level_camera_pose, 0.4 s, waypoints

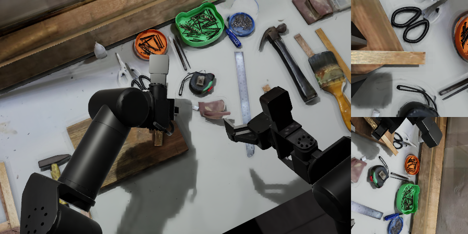R 156 775 249, -43 60 67, 83 -3 56, 107. L -40 930 284, 2 97 25, 100 -1 -4, 43. Camera 968, 0 96 28, 100 0 0
R539694312457560567583497556107 L490732321502597525600499496043

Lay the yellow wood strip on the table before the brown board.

L489733321501597525600500496042
